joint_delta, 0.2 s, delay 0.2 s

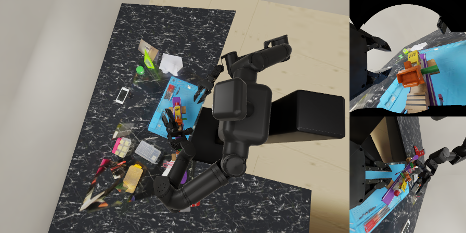R joints 66 -37 -14 -133 -11 -7 43, 172 -139 134, 35 82 -45, 91 -41 -5, 23. L joints 95 136 35 -130 -58 49 -3, 358 -11 145, 54 -73 -42, 19 59 -79, 65. Camera 245 211 1259, 4 -19 -98, -98 -21 0

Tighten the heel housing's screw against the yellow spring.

R457497505581610331478501 L500500500500500500500501
